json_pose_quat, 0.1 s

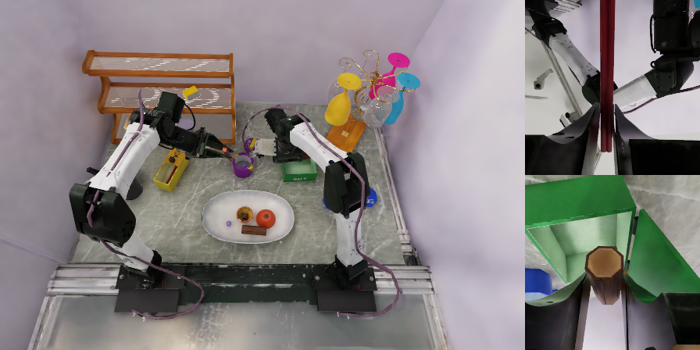R 415 -162 97, 24 -12 -96, 97 8 23, 28. L 289 73 292, -3 -85 -52, 91 -24 34, 11. Camera -156 5 976, 48 -4 -87, 0 -100 5
{"right": {"position": [0.415, -0.162, 0.097], "rotation": [0.129, 0.676, 0.724, 0.040], "gripper": 0.028}, "left": {"position": [0.289, 0.073, 0.292], "rotation": [0.406, 0.737, 0.465, -0.275], "gripper": 0.011}}

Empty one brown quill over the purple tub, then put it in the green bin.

{"right": {"position": [0.411, -0.165, 0.092], "rotation": [0.127, 0.673, 0.728, 0.022], "gripper": 0.000}, "left": {"gripper": 0.000}}
